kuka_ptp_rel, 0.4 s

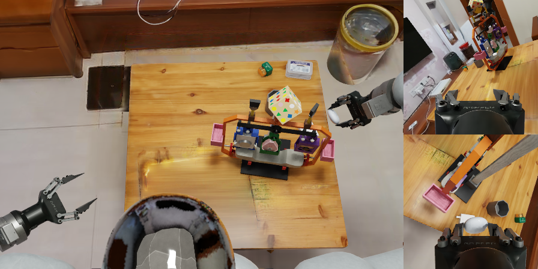R joints -18 24 -17 79 -5 26 -73, 525 -405 221, 25 36 -90, 82 42 39, 47. L joints 82 19 28 -116 -12 -47 -31, 307 260 244, 60 -74 -31, -77 -43 -48, 72. Camera -64 -32 1318, 44 0 -90, 0 -100 0

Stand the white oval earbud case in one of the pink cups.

R: PTP_REL {A1 2.24, A2 -4.25, A3 -3.41, A4 0.41, A5 12.87, A6 -11.09, A7 -4.49}
R: GRIP(3.7)
L: GRIP(72.6)
